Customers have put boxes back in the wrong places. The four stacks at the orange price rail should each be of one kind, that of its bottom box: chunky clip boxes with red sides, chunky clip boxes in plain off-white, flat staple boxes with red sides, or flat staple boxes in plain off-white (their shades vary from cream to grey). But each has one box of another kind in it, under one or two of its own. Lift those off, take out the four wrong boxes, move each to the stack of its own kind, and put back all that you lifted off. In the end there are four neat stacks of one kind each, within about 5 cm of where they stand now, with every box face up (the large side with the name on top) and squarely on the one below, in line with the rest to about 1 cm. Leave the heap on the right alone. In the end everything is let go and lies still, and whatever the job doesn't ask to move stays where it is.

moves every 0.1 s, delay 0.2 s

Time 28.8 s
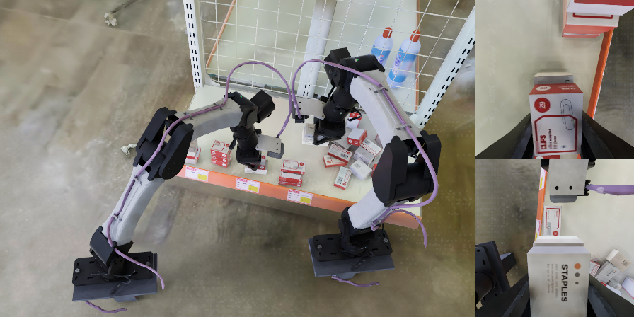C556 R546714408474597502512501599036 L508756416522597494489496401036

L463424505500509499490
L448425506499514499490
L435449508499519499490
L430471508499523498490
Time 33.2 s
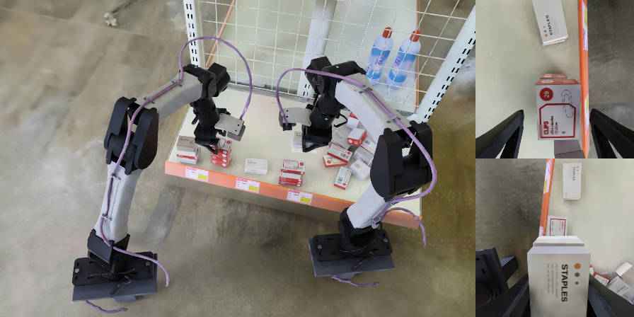C556 R537723408477597497510506599036 L482742423524597490470498405064

R448532525507505504490 L442459493499493501521
R464516520507504504490 L442479497503493499512
R475504516507503504490 L450498503507494498500
R486498510505501502490 L469511502505497498500
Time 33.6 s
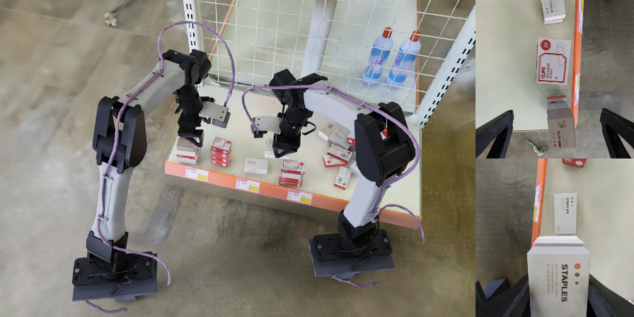C556 R521736413477597498511505599036 L469732425523597490480495402084

R493497504502499501490 L486513503504500499500
R495498502 L498502505506503498500
R495497502 L502495504506503498500
R494497503 L503492502505504499500
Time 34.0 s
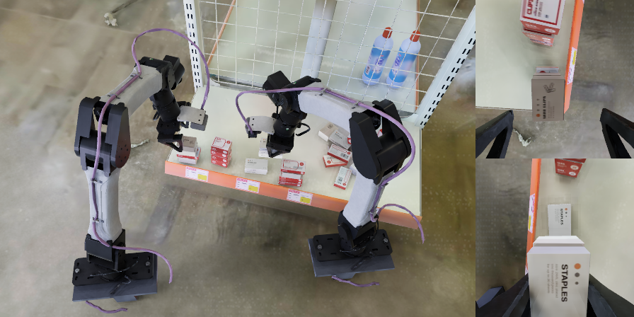C556 R519738414476597501512503599036 L456738424524597491488494401084

R494497502 L503489501504504499500
R494497503 L503489500504504499500
R495496503 L502489500504503499500
R495496503 L502489500503503499500
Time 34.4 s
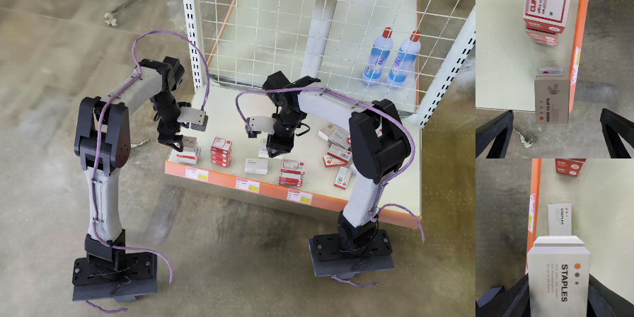C556 R519738414476597500512503599036 L456739425524597492487495401084

R497497502 L501490500503502499500
R498498501 L501493500
L501496500
hold
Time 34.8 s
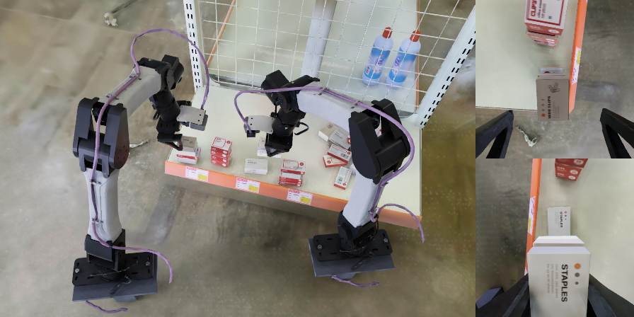C556 R518737415475597501511502599036 L456737425525597494485498401084

hold
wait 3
R494508502 L502511502
R489516503501500501490 L504522504499500500500
R480531507502501502490 L505537507500501500500
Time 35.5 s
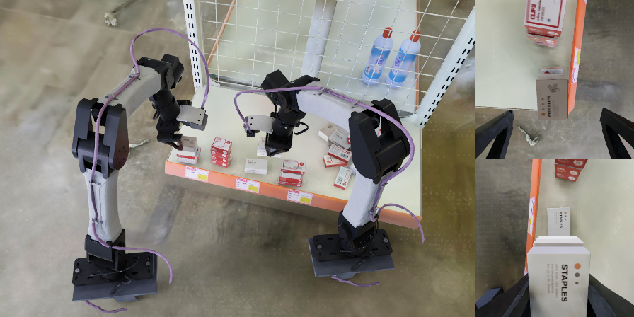C556 R517737415475597501511502599036 L457736425525597495485498401084

R474542509503502502490 L505551507500500500500
R478543507502502501490 L503552506500500500500
R484537506502503501490 L501545506
R494524504502503501490 L500531504
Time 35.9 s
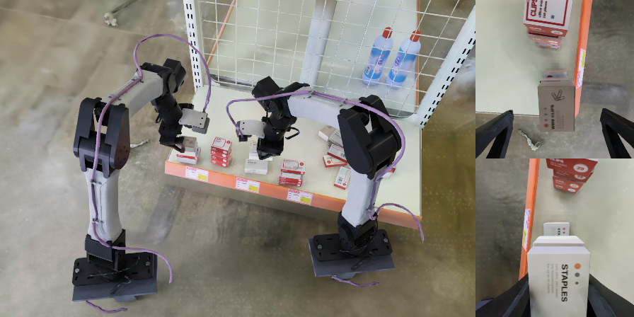C556 R511745416474597502509500600036 L458742426525597496484500401084

R501517501501502500490 L499523501500499500500
R504512498499502498490 L497520497497499501481
R505511496498501497490 L497516495496499501481
R506510495497501497490 L497515495496499501489
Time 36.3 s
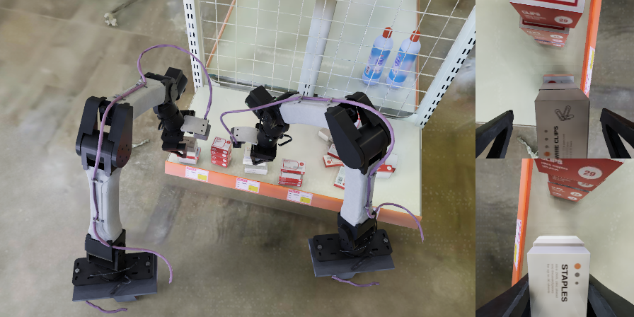C556 R507752417473596504509499600036 L458749426526597497484501401080

R506509495497501498490 L497515495496499501500
R506507496498501498490 L497515495496499501500
R505507496498501498490 L497515495496499501500
R505507496498501498490 L497515495496499501500
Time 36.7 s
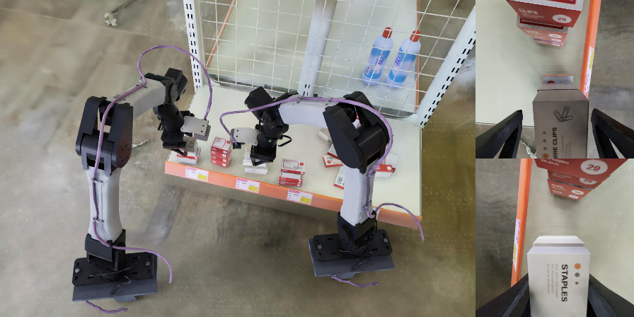C556 R508753417473596503509499600036 L458749426526597497484501401066

R505507496498501498490 L498514495496499501500
R505507496498501498527 L499511497497500501500
R505505496498501498527 L500506498
R504493498499501499525 L500501500
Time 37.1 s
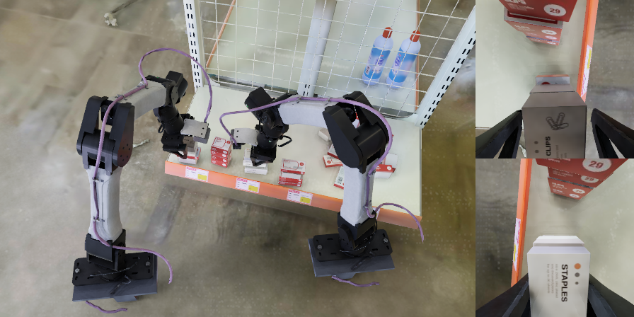C556 R508753417474596502509500600037 L458752425525597494484498401066

R503482498
R501469500500504504500
R496457504502507510500
R489462507503507513520
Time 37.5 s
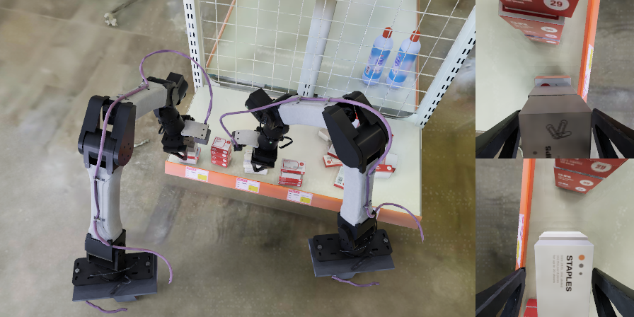C556 R509753415476597500510503599062 L458753425525597494484498401066

R483473508503506513520
R485485507501504509511
R488489506501502507500
R491490505501501505500
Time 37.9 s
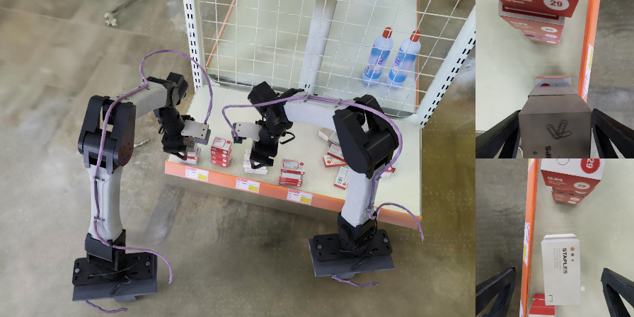C556 R507746416469595503515501599081 L458753425525597494484498401066

R492490505501501505500
R493491505501501504500
R493491505502500504500
R494492505502500504500
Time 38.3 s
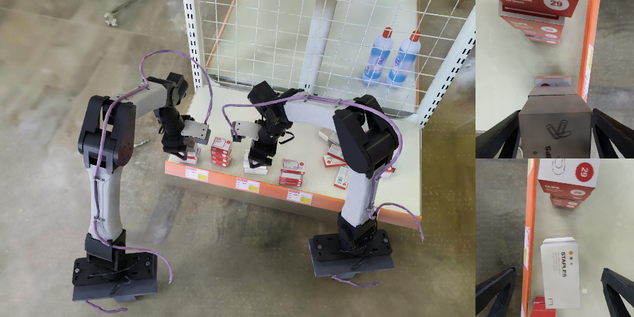C556 R506746416467594503516502599082 L458753425525597494484498401066

R496494503
R498495502
R499496501
R500496501
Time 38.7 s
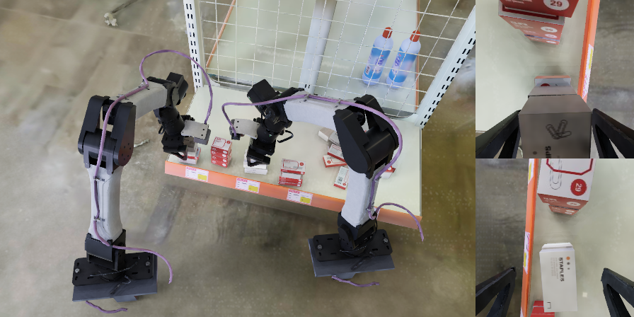C556 R505745417464593504516502599082 L458753425525597494484498401066

R500497501
R500497501
R500497501
R500498501
hold
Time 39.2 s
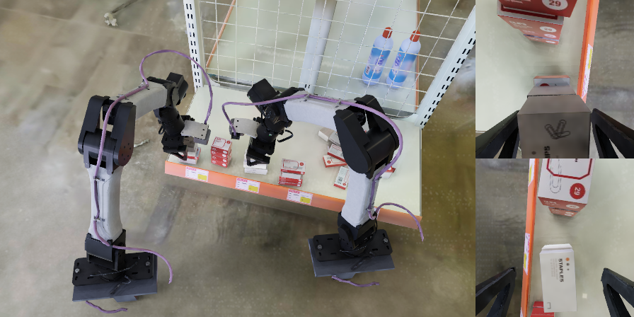C556 R504744417464593505516501599082 L458753425525597494484498401066

hold
hold
L500499501500500500471
L500499501500500500471
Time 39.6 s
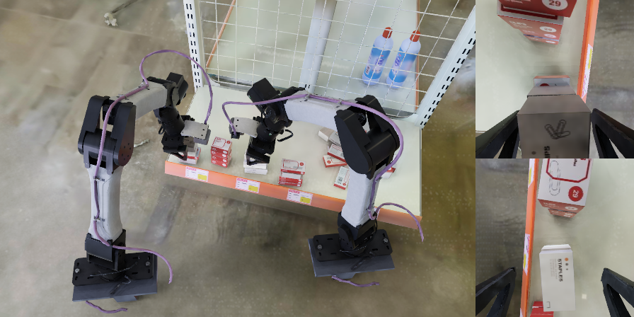C556 R504744417463593505516501599082 L458753425525597494484498401066

L500498501501500500460
L501498501501500500462
L501484502502500500463
L501471503503500499463
